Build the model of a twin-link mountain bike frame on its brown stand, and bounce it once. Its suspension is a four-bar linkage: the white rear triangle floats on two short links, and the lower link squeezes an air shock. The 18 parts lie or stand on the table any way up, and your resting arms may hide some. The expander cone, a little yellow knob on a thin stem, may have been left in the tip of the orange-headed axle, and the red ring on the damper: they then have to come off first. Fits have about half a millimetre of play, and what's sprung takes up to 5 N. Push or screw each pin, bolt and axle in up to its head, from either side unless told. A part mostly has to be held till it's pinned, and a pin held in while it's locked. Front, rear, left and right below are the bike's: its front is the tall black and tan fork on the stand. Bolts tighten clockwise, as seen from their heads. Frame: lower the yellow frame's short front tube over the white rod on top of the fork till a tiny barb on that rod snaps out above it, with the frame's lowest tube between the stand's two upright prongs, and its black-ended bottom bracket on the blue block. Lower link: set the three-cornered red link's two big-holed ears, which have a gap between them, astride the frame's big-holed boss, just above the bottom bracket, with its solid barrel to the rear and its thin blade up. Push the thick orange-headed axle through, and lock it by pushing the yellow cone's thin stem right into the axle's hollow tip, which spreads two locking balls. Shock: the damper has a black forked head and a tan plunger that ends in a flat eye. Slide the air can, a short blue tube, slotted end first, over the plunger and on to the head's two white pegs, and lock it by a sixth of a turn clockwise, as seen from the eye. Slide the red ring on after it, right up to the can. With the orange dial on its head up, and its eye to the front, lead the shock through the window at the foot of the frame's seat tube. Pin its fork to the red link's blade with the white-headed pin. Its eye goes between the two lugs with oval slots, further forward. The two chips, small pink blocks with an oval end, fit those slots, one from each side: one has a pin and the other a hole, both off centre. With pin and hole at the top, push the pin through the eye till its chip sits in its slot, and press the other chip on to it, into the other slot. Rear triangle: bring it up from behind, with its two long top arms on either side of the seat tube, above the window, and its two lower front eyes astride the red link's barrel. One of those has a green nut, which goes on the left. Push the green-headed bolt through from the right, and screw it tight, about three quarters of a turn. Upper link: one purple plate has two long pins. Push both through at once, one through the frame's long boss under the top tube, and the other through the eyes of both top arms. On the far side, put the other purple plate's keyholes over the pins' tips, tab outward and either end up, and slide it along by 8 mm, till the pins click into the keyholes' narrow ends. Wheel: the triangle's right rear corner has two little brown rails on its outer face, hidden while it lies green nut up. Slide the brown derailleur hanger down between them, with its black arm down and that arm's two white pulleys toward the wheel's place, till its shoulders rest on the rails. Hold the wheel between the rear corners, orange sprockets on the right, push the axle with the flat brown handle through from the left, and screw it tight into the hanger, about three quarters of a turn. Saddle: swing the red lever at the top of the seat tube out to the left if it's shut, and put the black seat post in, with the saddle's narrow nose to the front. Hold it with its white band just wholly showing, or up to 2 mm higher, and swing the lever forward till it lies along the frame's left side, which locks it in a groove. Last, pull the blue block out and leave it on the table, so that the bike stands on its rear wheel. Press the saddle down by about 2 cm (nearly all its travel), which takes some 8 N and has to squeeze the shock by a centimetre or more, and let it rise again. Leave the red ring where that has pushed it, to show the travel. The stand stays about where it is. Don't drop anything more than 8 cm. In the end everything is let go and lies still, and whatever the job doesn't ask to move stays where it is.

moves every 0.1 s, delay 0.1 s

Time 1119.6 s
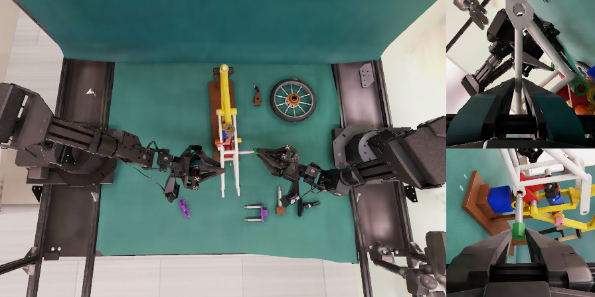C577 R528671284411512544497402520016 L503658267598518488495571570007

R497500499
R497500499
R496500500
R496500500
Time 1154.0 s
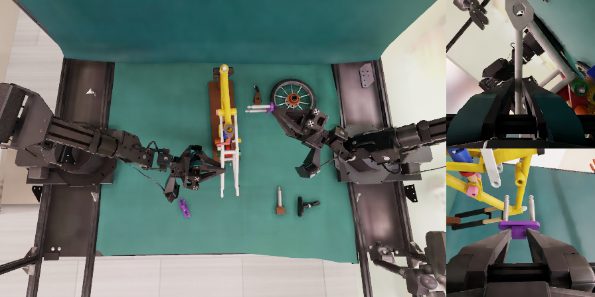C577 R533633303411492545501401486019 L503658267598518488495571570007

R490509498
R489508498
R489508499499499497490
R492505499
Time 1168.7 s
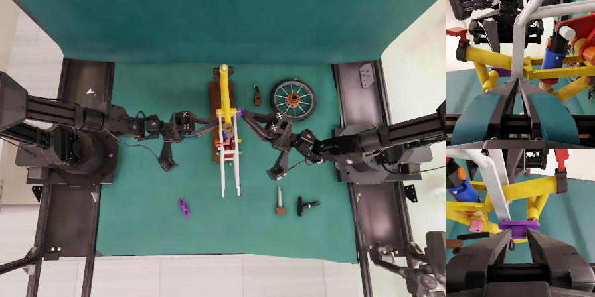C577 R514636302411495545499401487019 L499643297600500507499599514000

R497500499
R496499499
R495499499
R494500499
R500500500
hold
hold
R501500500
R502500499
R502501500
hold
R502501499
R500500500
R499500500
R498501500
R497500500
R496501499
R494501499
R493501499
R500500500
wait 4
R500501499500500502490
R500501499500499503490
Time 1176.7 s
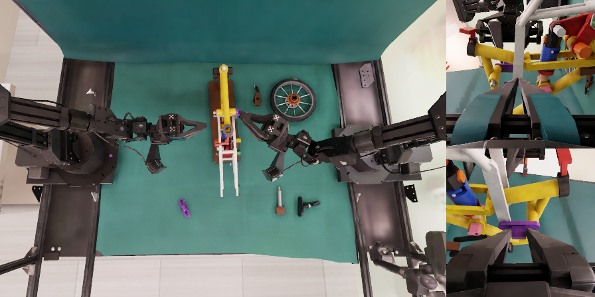C577 R512636301411493546500401485019 L491643295600500506499599515000

R498501500 L497500504
L497500504
L497501503
L498501502
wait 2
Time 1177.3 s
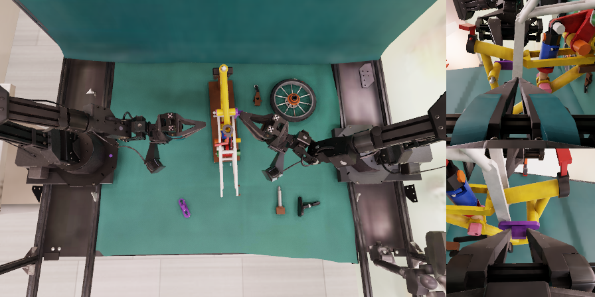C577 R512636301411493546500401485019 L490643296600500507499599514000

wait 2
L500490493502501497527
L499479487505503493527
L496468479508505488519
L494461472509506485500
L491457468510507483500
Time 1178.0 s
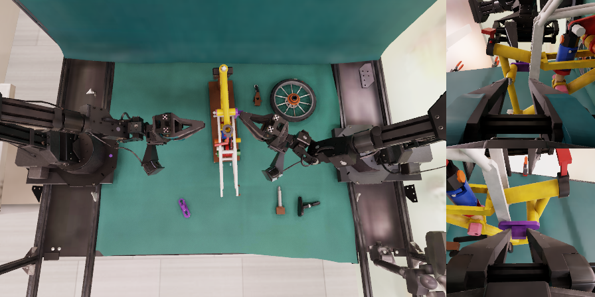C577 R512636301411493546500401485019 L489636292599490504509598520026

L489455468510507482500
L485455469510506482500
L482456470510505482500
L479456470509505481500
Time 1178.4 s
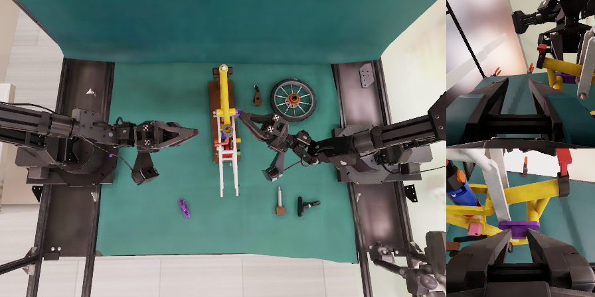C577 R512636301411493546500401485019 L484618281594466493534589531026

L477457471508505481500
L474459473507504480500
L471459474507503480500
L468461477506503480500
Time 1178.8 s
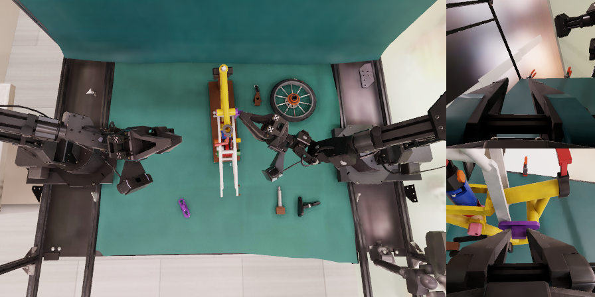C577 R512636301411493546500401485019 L477604273584448485554576536026

L465461478505503480500
L463463480504502480500
L462465481503502480500
L459467484502501479500
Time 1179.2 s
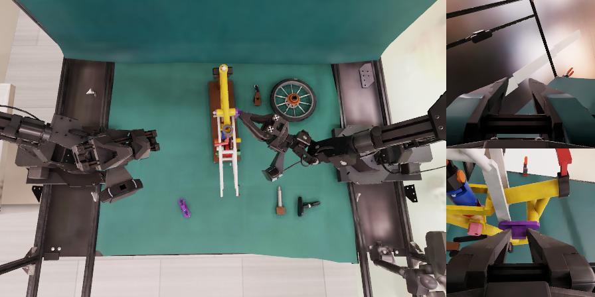C577 R512636301411493546500401485019 L464590266568429480572558539026

L458468487501500479500
L456470490500500479500
L455472493499500480500
L478482489499503491500
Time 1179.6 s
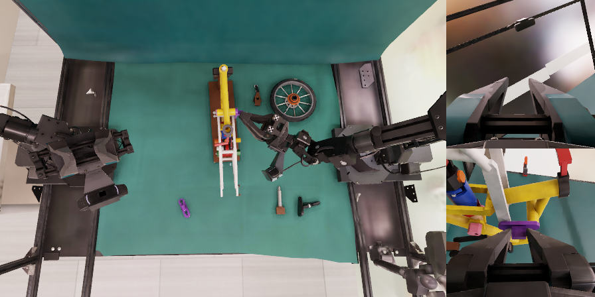C577 R512636301411493546500401485019 L448578262546414478585536539026

L502492485500506502500
L525502482501508512500
L536506482501509517500
L529506486501506513500
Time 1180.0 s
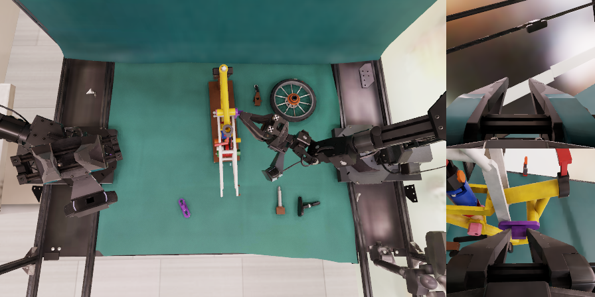C577 R512636301411493546500401485019 L447575258546415476587538532026

L531508486501505513500
L536512484501506516500
L541516482500508520500
L541518481500508521500
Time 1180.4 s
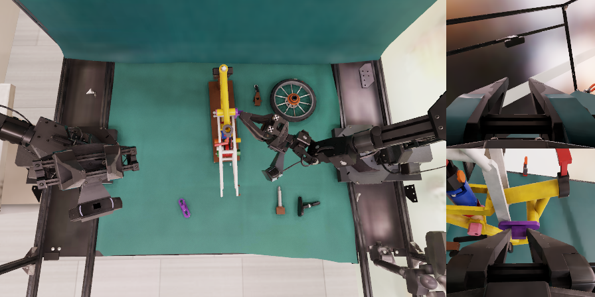C577 R512636301411493546500401485019 L459580254561426471580555525026

L540520481500508521500
L538520481500507521500
L536522482499506521500
L535524481499507521500
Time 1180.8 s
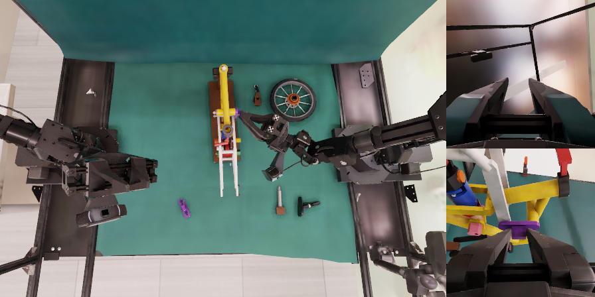C577 R512636301411493546500401485019 L471588249575443466565574518026

L533526482499506521500
L532526483499506521500
L530526483498505521500
L528528483498505521500
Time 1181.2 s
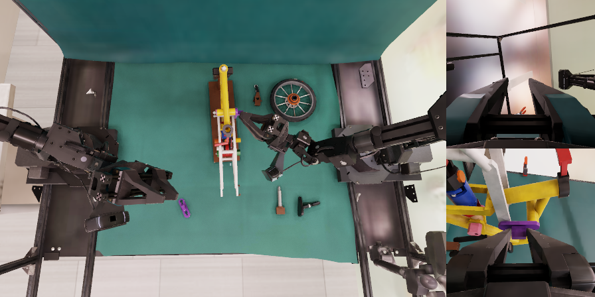C577 R512636301411493546500401485019 L481597245585462463545589512026

L525529483498504521500
L524529484497503521500
L522529485497503521500
L521530485497503521500
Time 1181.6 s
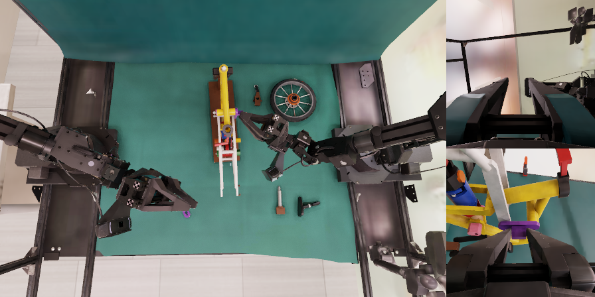C577 R512636301411493546500401485019 L488607242590481461524597508026

L519530486497502521500
L517532486498501521500
L514531486497501521500
L513532487497501521500
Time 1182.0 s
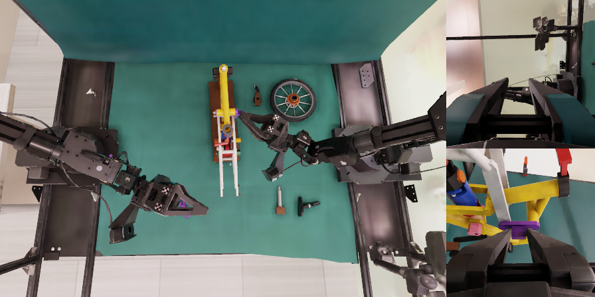C577 R512636301411493546500401485019 L493619240592503461498600503026

L511531488497500521500
L509532489498499521500
L507530488498499520500
L505530488498498520500
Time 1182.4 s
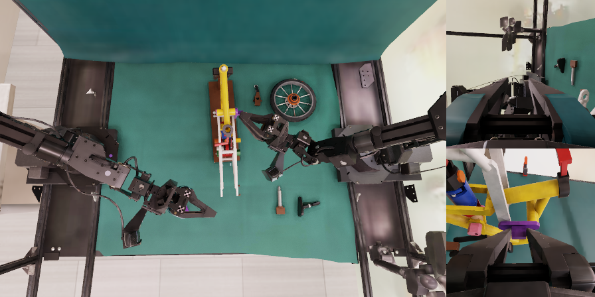C577 R512636301411493546500401485019 L496631238589526462472596499026

L503530490498498521500
L502530491498497521500
L500529492498497520500
L498529491499497520500
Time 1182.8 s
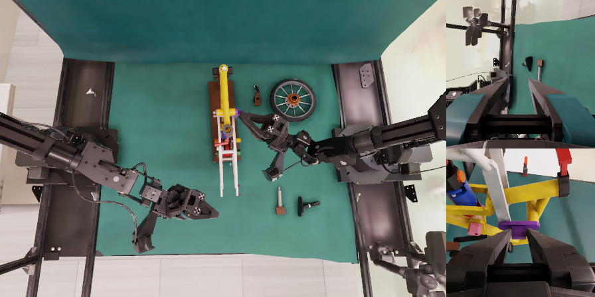C577 R512636301411493546500401485019 L496644237580549466446584493026

L496528491499496520500
L495526492499495520500
L494526494500495520500
L493525494500495519500
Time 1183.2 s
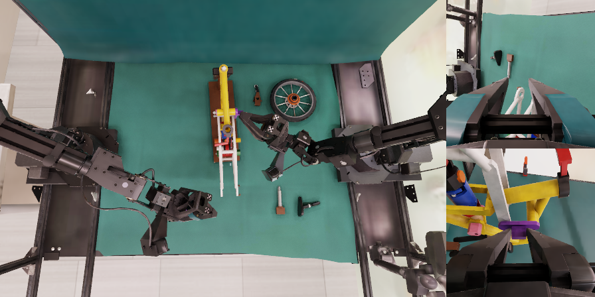C577 R512636301411493546500401485019 L494653236570565470429570487026

L490524495501495519500
L488524494501495519500
L486525495502494520500
L485524496502494519500
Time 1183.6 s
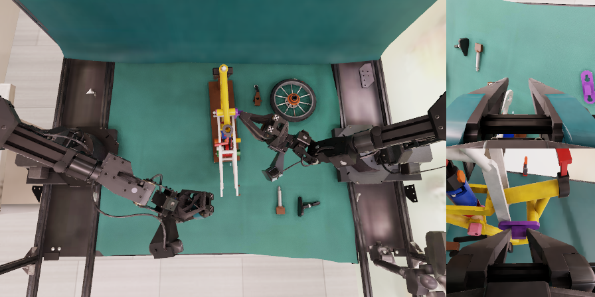C577 R512636301411493546500401485019 L489664237552582476415548479026

L484523497503494519500
L483522498504493519500
L482520498505493519500
L481519499505494518500
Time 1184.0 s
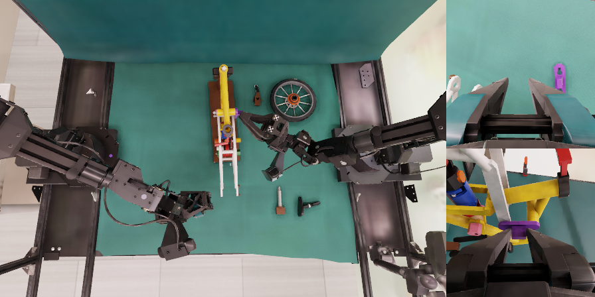C577 R512636301411493546500401485019 L484672238535592483409530471026

L481516499505494517500
L483513499505494515500
L487509498504496512500
L489506497504498510500
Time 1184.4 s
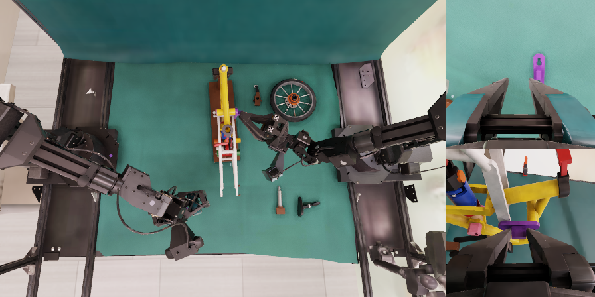C577 R512636301411493546500401485019 L476679240516598492408512462026

L491505497503498508500
L491503496503499507500
L493503497503499506500
L495501496502500505500
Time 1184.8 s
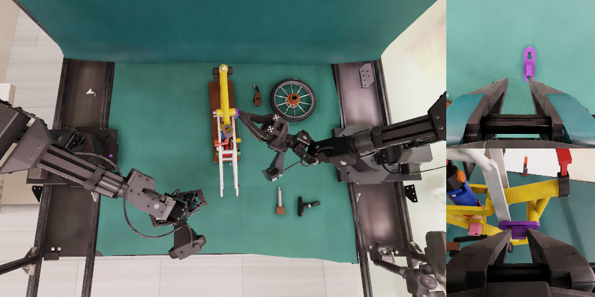C577 R512636301411493546500401485019 L473680241508600496409505459026

L495501497502500504500
L495501496502499505500
L494501496502499505500
L497500496501501503500
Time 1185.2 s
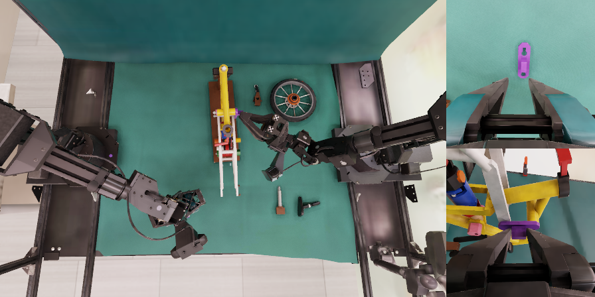C577 R512636301411493546500401485019 L471682241502600499410501455026

L499499495
L500498495
L501498495
L501498495
L501498495
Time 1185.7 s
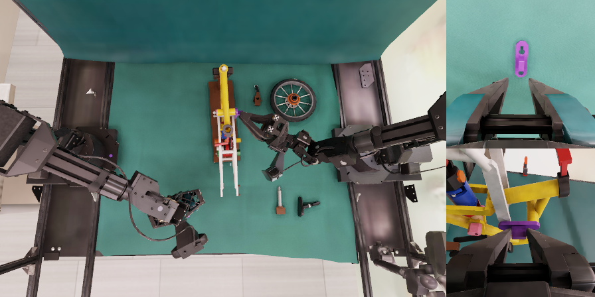C577 R512636301411493546500401485019 L471682241500600499411500455026

L500498496
L500499497
hold
hold
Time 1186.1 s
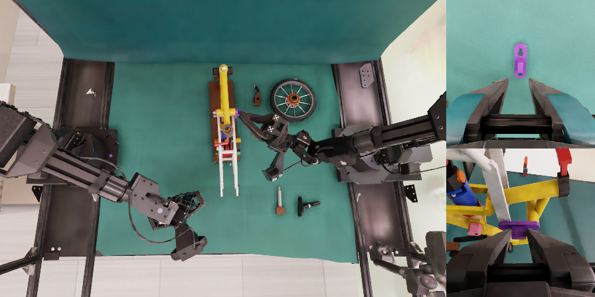C577 R512636301411493546500401485019 L471681240500600499410500456026

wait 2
L500506500501500500500
L499512500
L499516500502500500500
L497518501
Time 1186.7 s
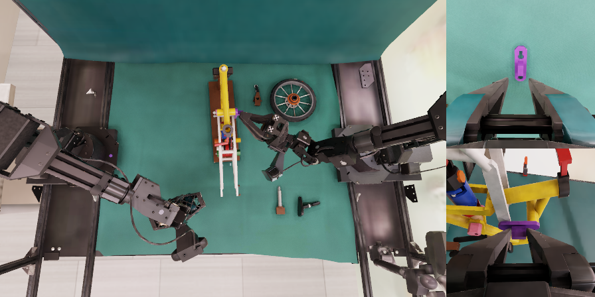C577 R512636301411493546500401485019 L471683240500600500410500457026

L496514503
L497513503
L497513504
L497512504
